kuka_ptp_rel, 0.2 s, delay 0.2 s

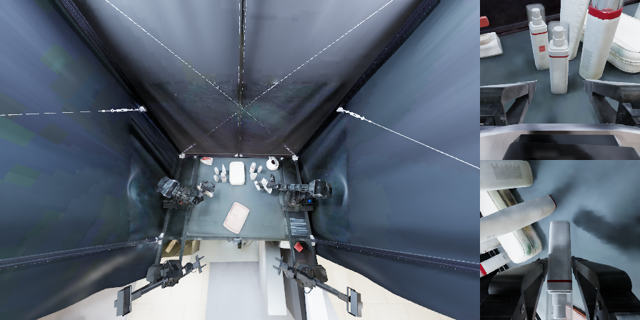R joints -19 -17 65 74 -3 34, 108 -174 71, 26 61 -75, -52 -57 -64, 28. L joints -23 0 73 88 65 -161, 117 239 77, 80 -45 -40, -49 -87 0, 53. Camera -226 8 1254, 44 -1 -90, 1 -100 2

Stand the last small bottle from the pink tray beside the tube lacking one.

R: PTP_REL {A1 -4.98, A2 -0.28, A3 -0.46, A4 -5.90, A5 4.46, A6 10.18}
R: GRIP(0.0)
L: GRIP(54.3)
